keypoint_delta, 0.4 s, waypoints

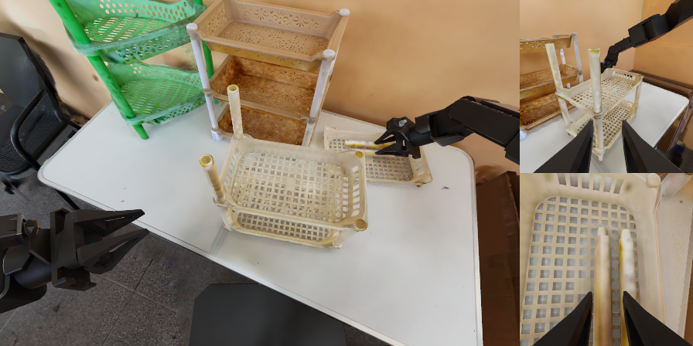R 347 549 403, -57 79 21, 9 -20 98, 30. L -179 325 103, 90 4 43, 43 0 -90, 29. Base. Camera 586, 0 87 50, 100 0 0

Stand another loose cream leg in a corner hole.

R500522499500501495501499504 L500500500502500496498500504 B500500500
